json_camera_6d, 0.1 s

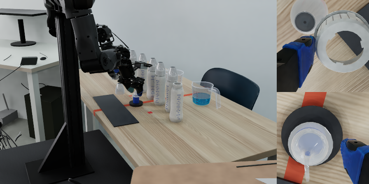R -12 1 1318, 32 77 56, 64 26 -72, 47. L -106 -81 1411, 26 93 25, -33 33 -88, 38. Camera 508, 0 -94 -34
{"right": {"position": [-0.012, 0.001, 1.318], "rotation": [0.699, -0.589, 0.407, 0.640, 0.260, -0.723], "gripper": 0.047}, "left": {"position": [-0.106, -0.081, 1.411], "rotation": [0.906, -0.145, -0.398, -0.334, 0.333, -0.882], "gripper": 0.038}}

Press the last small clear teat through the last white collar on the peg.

{"right": {"position": [-0.017, -0.014, 1.304], "rotation": [0.695, -0.598, 0.399, 0.639, 0.260, -0.724], "gripper": 0.048}, "left": {"position": [-0.106, -0.081, 1.411], "rotation": [0.906, -0.145, -0.398, -0.334, 0.334, -0.882], "gripper": 0.021}}
